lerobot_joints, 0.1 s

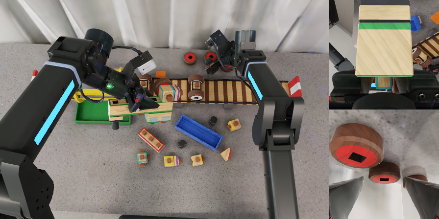R joints 0 171 140 -23 -23 -30, 649 -182 26, 52 39 -76, -61 79 -1, 66. L joints -12 121 101 -69 50 44, 372 36 272, -16 -75 -64, 78 30 -55, 31. Camera 150 3 845, 33 1 -94, -1 -100 -1
{"right_j1.pos": -0.1, "right_j2.pos": 171.3, "right_j3.pos": 139.8, "right_j4.pos": -23.4, "right_j5.pos": -23.4, "right_j6.pos": -30.5, "right_grip.pos": 79, "left_j1.pos": -12.2, "left_j2.pos": 120.8, "left_j3.pos": 101.1, "left_j4.pos": -69.3, "left_j5.pos": 49.6, "left_j6.pos": 44.1, "left_grip.pos": 37}

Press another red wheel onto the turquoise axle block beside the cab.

{"right_j1.pos": 0.2, "right_j2.pos": 173.7, "right_j3.pos": 143.5, "right_j4.pos": -25.3, "right_j5.pos": -23.1, "right_j6.pos": -29.5, "right_grip.pos": 80, "left_j1.pos": -12.2, "left_j2.pos": 120.8, "left_j3.pos": 101.2, "left_j4.pos": -69.3, "left_j5.pos": 49.6, "left_j6.pos": 44.1, "left_grip.pos": 0}
